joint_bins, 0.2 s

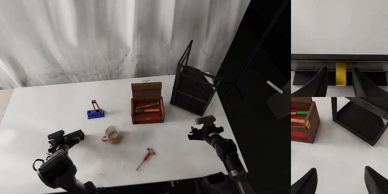R joints 11 42 -40 1 45 -1, 229 -259 245, 71 10 -69, 15 -99 2, 63. L joints 36 94 -27 45 -21 -31, 301 461 65, 66 22 -72, 31 -95 -1, 35. Camera -121 25 1057, 56 -4 -82, -9 -100 -1

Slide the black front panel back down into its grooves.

128 128 128 128 128 128 164 128 128 128 128 128 128 0
